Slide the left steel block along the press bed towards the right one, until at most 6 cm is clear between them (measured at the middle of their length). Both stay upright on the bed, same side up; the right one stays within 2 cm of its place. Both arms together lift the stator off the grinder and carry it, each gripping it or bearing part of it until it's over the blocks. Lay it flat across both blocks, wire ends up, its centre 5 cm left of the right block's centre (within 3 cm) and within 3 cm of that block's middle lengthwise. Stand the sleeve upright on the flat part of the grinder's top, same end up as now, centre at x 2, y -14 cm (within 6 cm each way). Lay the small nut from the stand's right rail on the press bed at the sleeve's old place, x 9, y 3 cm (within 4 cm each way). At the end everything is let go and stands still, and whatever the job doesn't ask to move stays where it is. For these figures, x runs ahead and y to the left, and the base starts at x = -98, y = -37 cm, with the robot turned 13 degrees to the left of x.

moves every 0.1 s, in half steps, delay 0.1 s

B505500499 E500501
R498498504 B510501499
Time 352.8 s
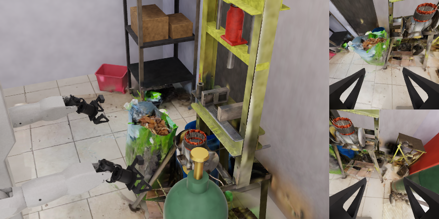C534 R481800552576560525541485410090e339771499 L420803686568563539538515409089e285771618 E500542

R498498504 B515501499
R500496504 B518501499
R501498503 B519502499
B519502499
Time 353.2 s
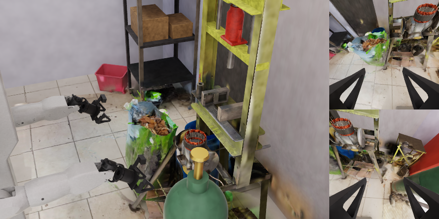C534 R484800553576560524541485410090e342771500 L423803687568563539538515409089e288771619 E500542

B520502499
B520502499
B520502499
B520503499
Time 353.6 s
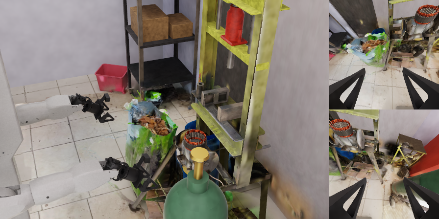C534 R488800555576560524541485410090e346771502 L428803689568563539538515409089e292771622 E500542

B519503499
B519503499
B519502499
B520502499
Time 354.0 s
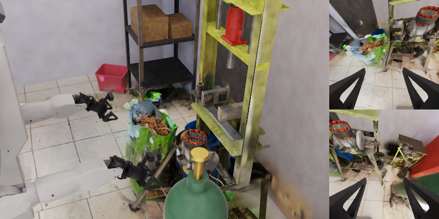C534 R493800557576560524541485410090e350771505 L432803691568563538538515409089e297771624 E500542

B520502499
B520502498
B520503498
B519503499
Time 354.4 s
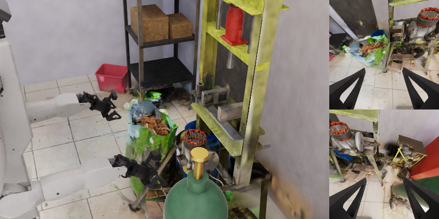C534 R497800559576560524540485410090e355771507 L437803693568563538538515409089e301771626 E500542

B519503499
B519502499
B519502499
B520502499
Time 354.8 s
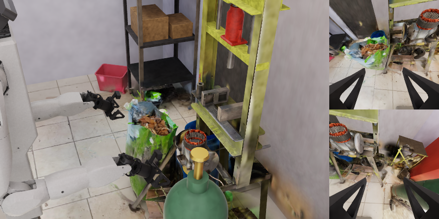C534 R501800561576560524540485410090e359771509 L441803695568563538537515408089e305771629 E500542

B520502499
B520503499
B520503499
B519503499
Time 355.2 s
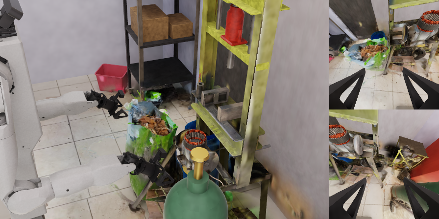C534 R506800563576560524540485410090e363771511 L446803698568563538537515408089e310771631 E500542

B519502499
B519502499
B520502499
B520502499
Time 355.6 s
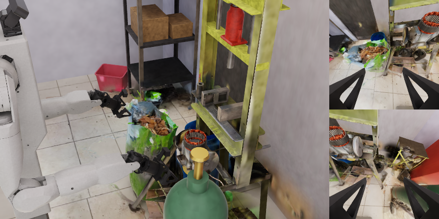C534 R510800565576560524540485410090e367771514 L450803700568563538537515408089e314771634 E500542

B520503499
B520503499
B519503499
B519502499
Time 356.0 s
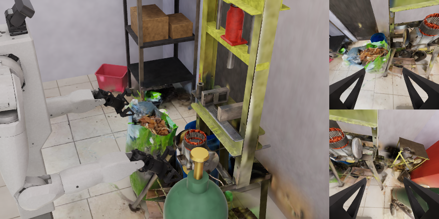C534 R514800567576560524540485410090e371771516 L455803702568563538537515408089e319771636 E500542

B519502498
B519502498
B520502499
B520503499
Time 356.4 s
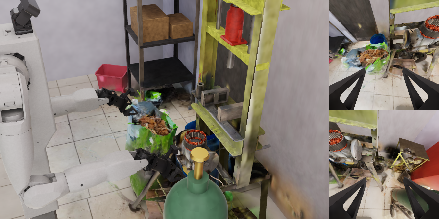C534 R518800569576560523540485409090e375771518 L459803704568563538537515408089e323771638 E500542

B520503499
B520503499
B520502499
B519502499
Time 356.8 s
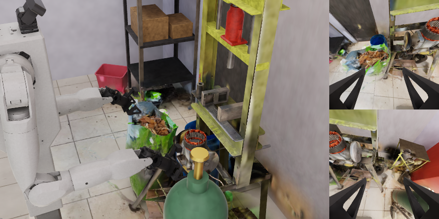C534 R523800571576560523539485409090e380771521 L464803706568563538537515408089e328771641 E500542

B519502499
B519502499
B519503499
B520503499
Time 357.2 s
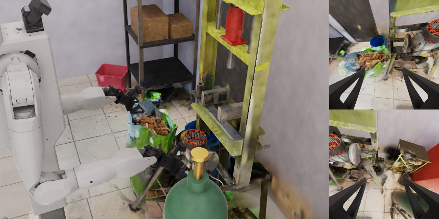C534 R527800573576560523539485409090e384771523 L468803708568563537536515408089e332771643 E500542

B520503499
B520502499
B520502499
B519502499
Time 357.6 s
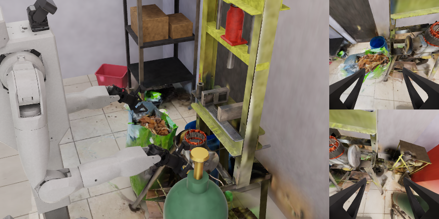C534 R531800575576560523539485409090e388771525 L473803710569563537536515408089e336771645 E500542

B519502499
B519503499
B520503499
B520503499
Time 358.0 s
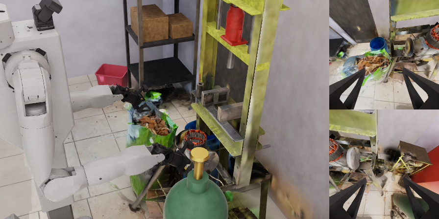C534 R536800577576560523539485409090e392771527 L477803712569563537536515408089e341771648 E500542

B520502499
B520502499
B519502499
B519502499
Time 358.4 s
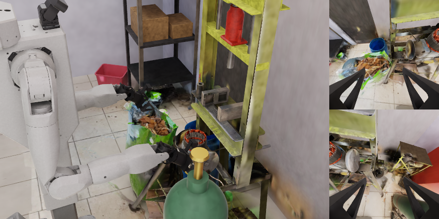C534 R540800579576560523539485409090e397771529 L482803714569563537536515408089e345771650 E500542

B519503499
B519503498
B520503498
B520502499
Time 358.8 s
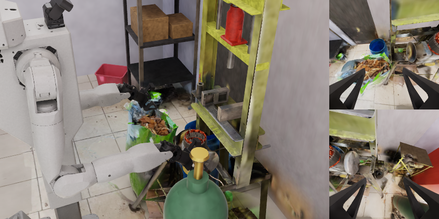C534 R544800581577560523539485409090e401771532 L487803716569563537536515408089e350771652 E500542

B520502499
B520502499
B519502499
B519503499
